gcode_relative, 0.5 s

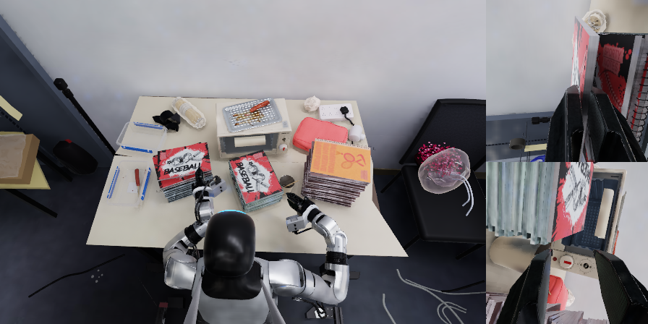R 277 -180 147, 69 63 -35, 26 24 94, 31. L 368 146 164, 97 20 -16, -15 -6 -99, 5. Camera -113 -44 1037, 51 3 -86, 4 -100 -2

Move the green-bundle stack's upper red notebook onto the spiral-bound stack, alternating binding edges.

T1 G91 G1 X0.0 Y0.0 Z0.0 A0.0 B0.0 C0.0 S32.0
T2 G91 G1 X10.6 Y0.7 Z-11.8 A0.4 B0.5 C5.8 S0.0
